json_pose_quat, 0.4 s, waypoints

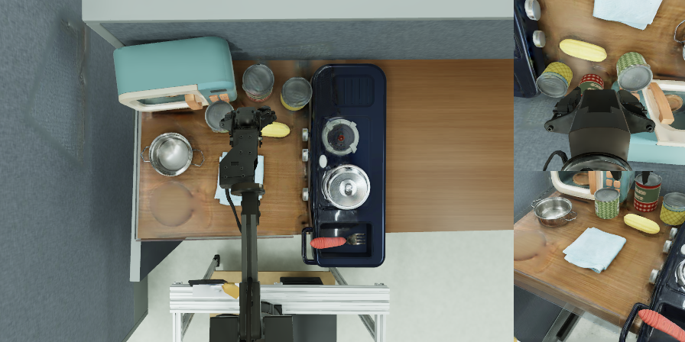R 442 13 124, 33 -2 -95, -11 99 -5, 51. Camera 348 -10 748, -2 2 -100, -2 -100 -2
{"arm": {"position": [0.442, 0.013, 0.124], "rotation": [0.164, -0.059, 0.985, -0.018], "gripper": 0.051}}

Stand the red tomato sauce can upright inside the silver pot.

{"arm": {"position": [0.462, -0.006, 0.087], "rotation": [0.192, -0.002, 0.981, -0.014], "gripper": 0.050}}
